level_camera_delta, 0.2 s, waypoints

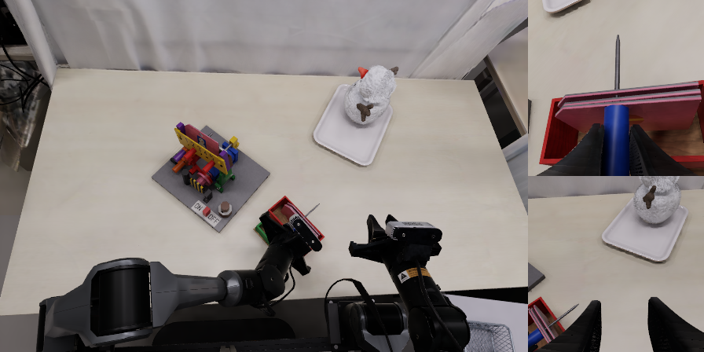R 298 603 185, -2 53 85, 100 0 2, 31. L 153 764 212, 39 64 66, 64 33 -70, 16. Camera 859, 10 91 41, 99 -11 0

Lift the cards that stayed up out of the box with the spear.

R500500500500500500501 L499512505498499502484
